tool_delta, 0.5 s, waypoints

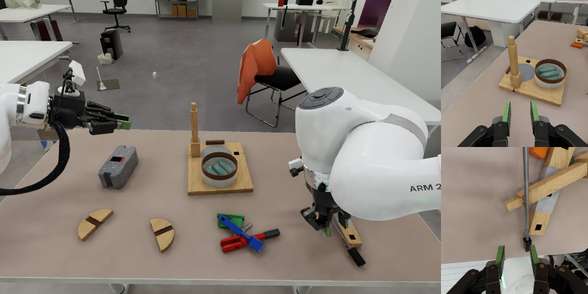R 281 482 335, 35 94 -4, 91 -33 26, 35. L -245 343 548, 79 43 43, 47 0 -88, 31. Camera 563, 2 61 79, 100 -3 0

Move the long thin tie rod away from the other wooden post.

R463524525502487493499 L500500500500500500501
